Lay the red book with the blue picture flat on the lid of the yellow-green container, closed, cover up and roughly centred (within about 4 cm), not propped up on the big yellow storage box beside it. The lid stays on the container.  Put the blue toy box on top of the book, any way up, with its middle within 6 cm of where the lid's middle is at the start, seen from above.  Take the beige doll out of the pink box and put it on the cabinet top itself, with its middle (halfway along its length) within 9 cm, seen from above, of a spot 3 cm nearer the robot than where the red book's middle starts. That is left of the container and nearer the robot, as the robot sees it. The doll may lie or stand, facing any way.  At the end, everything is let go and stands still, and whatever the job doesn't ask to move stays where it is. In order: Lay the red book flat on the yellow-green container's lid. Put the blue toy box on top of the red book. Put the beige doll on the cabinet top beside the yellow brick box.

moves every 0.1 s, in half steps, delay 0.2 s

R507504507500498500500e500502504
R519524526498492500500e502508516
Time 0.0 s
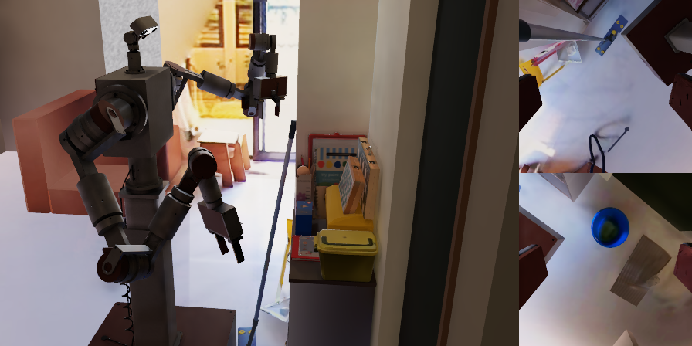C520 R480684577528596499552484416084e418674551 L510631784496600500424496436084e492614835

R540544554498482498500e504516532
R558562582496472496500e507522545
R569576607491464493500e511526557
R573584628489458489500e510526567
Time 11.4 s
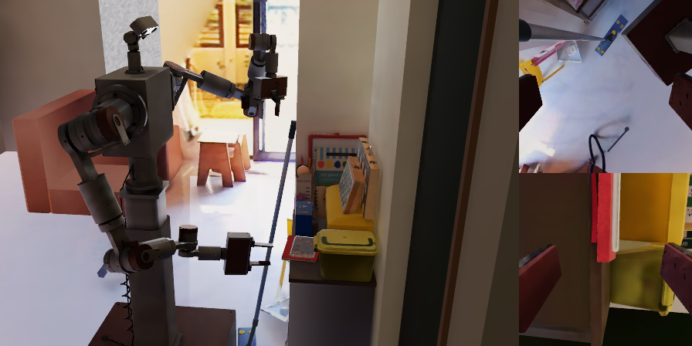C520 R512733669598510516510400500052e394694595 L510631784496600500424496436084e492614835

R525508505501502490500
R523506503499500492500
R527502505499500494500
R527502505e500496538
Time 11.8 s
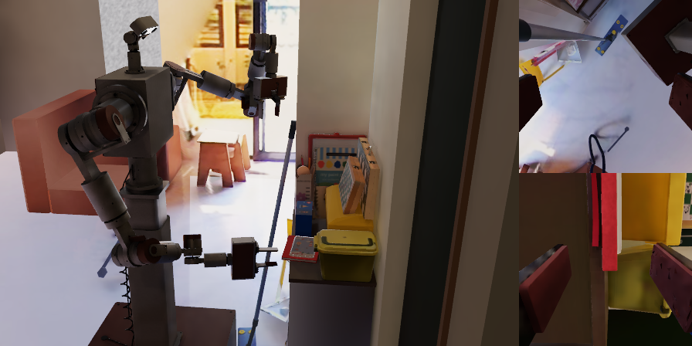C520 R518735670599502515502400500052e398693602 L510631784496600500424496436084e492614835

R521498506e489498540
R516502502
R518500502
R519500504
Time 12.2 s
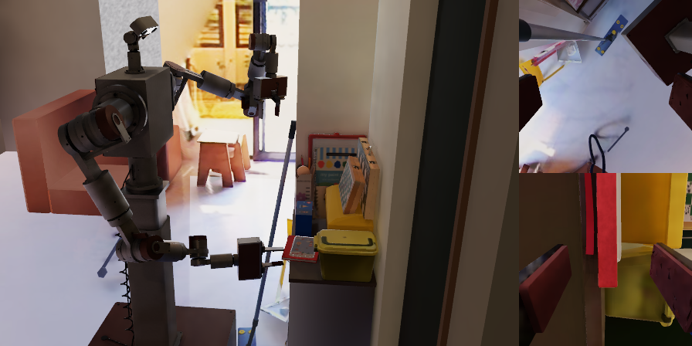C520 R522735670599501515501400500052e399693608 L510631784496600500424496436084e492614835

R514500502e495496529
R506500501500500498460e489498525
R498502502500500500460
R500500500500500500467
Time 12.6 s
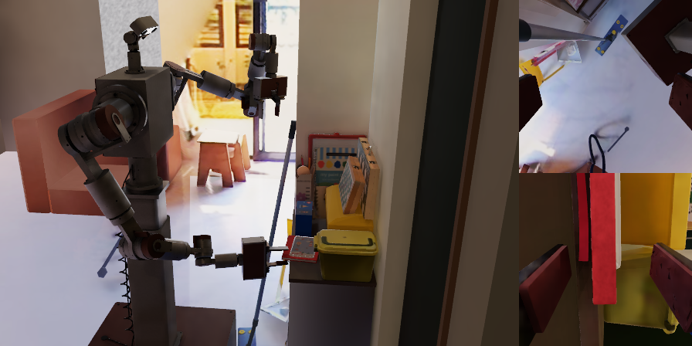C520 R526735671599500515500400500033e400692611 L510631784496600500424496436084e492614835

R500500500500500500487
R500500500500500500489
R500500500500500500489
R500500500500500500489
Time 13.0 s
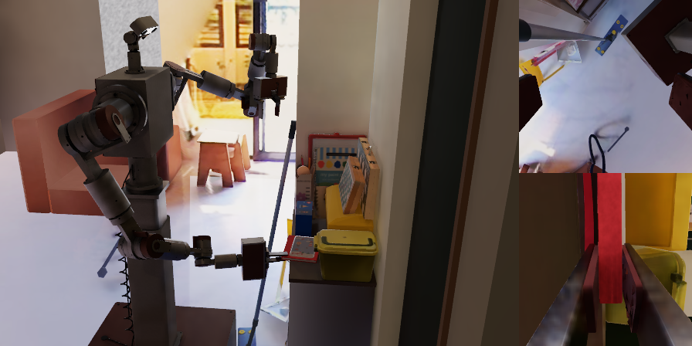C520 R526735671599500515500400500012e399692611 L510631784496600500424496436084e492614835

R494490499
R489480495
R487476493
R487476495
R487476495e466504498
R489484495e472502503
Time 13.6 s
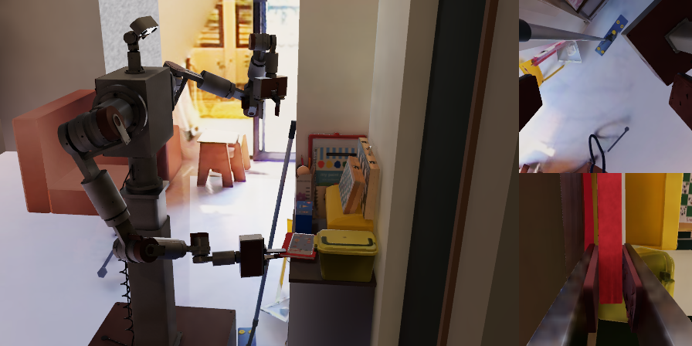C520 R523730670599500515500400500012e395693609 L510631784496600500424496436084e492614835

R494494499
hold
hold
hold
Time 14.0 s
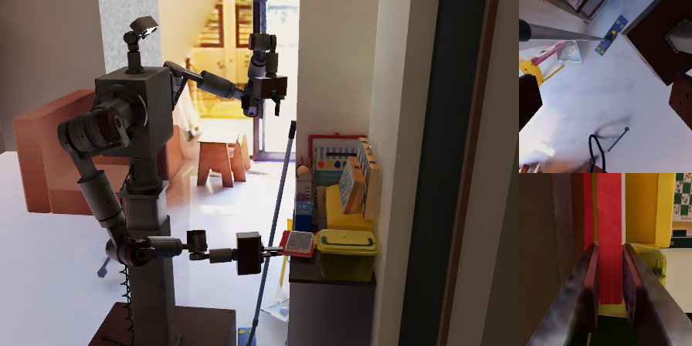C520 R521729670599501515501400500012e390693609 L510631784496600500424496436084e492614835

R500500496e496500496
R493496489503500506490e479502488
R483486478505498511490e455504477
R476472469507496511490e436504469
R473450457507492507490e427502464
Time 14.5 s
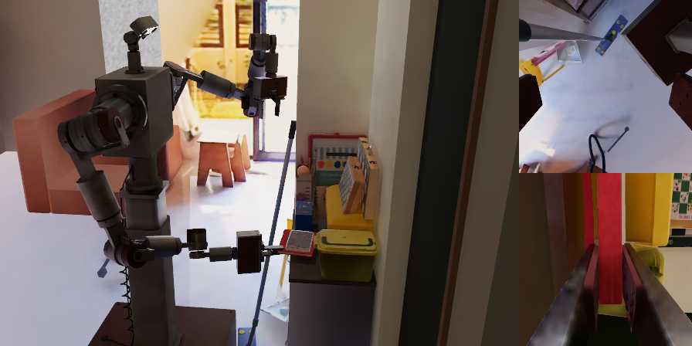C520 R520726668599504516504400499012e386694606 L510631784496600500424496436084e492614835

R470424449506490499490e423498461
R468406447503490494490e425494460
R468400451499488490490e433492463
R471410459501490488490e448492472
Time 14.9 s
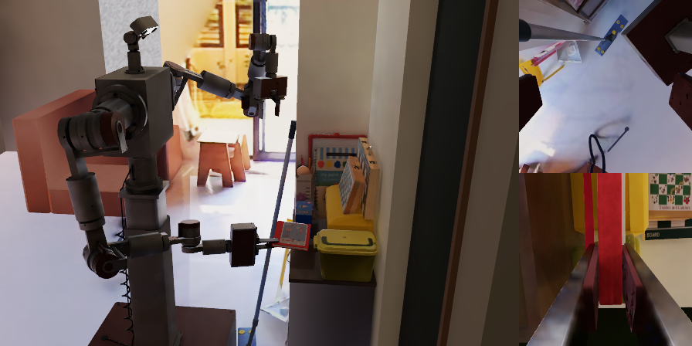C520 R514710658597503523504400497012e372693600 L510631784496600500424496436084e492614835

R481444474501494492490e468494482
R491480491e487498493
R498496498
hold
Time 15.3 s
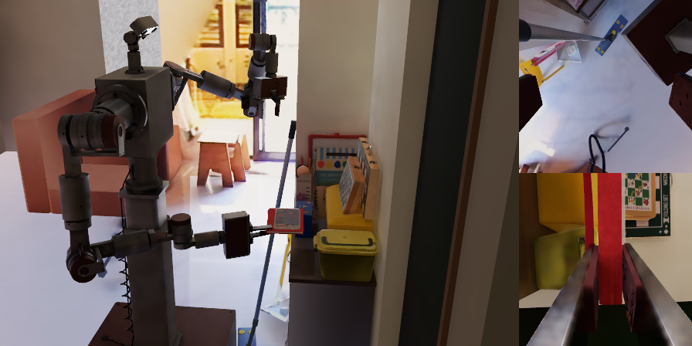C520 R510698652596497528498400497012e364692595 L510631784496600500424496436084e492614835

hold
hold
R515496490498500498490e514502496
R556488465495502495490e539506508
R605480435493504493490e569508524
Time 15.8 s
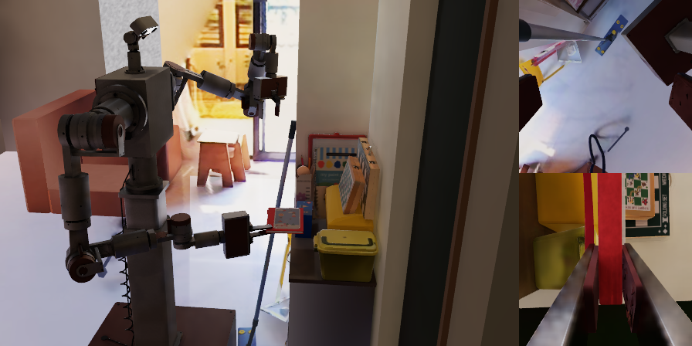C520 R511698652596498528498400498012e366693597 L510631784496600500424496436084e492614835

R635474412491504493490e593508537
R641476397e607502536
R631484396500502504490e610496529
R610490411501502508490e600490531
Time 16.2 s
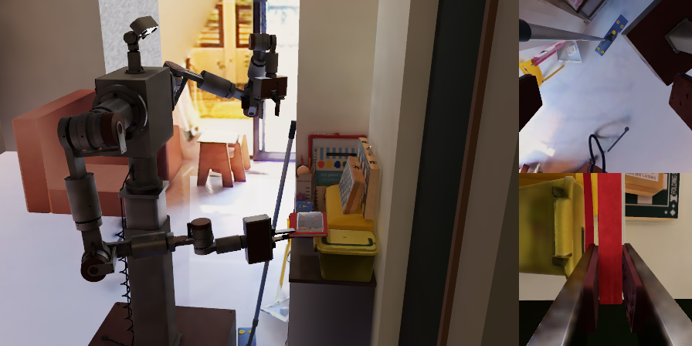C520 R536694634596495526495400502012e381693602 L510631784496600500424496436084e492614835

R581498434501500508490e580488527
R546498462505500505490e548490517
R516498486e519496508
hold
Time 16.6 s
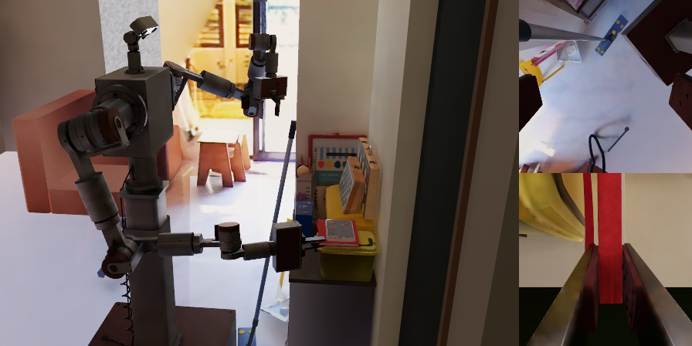C520 R554694620597500525500400500012e397692607 L510631784496600500424496436084e492614835

hold
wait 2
R506506501
R511510505
R513510505
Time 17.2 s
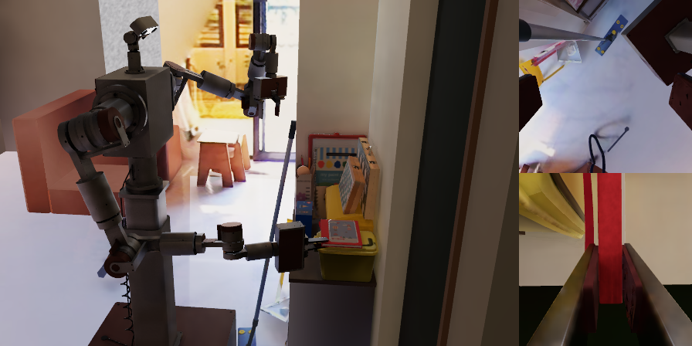C520 R554694620597500526500400500012e399691607 L510631784496600500424496436084e492614835

R510510503
R510508503
R506504501
R504504502
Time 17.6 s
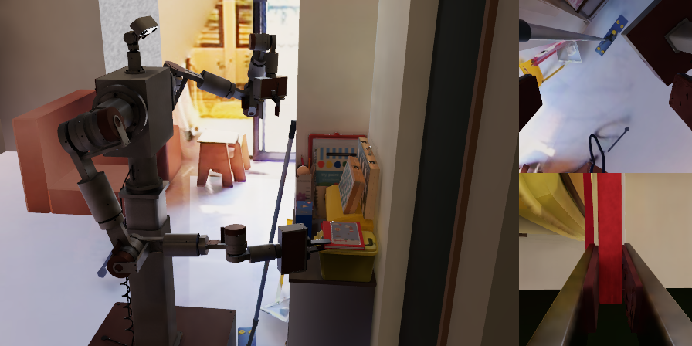C520 R557696621597500526501400500012e401691606 L510631784496600500424496436084e492614835

R506508501
R506508503498500498490
R504506502
R504506500
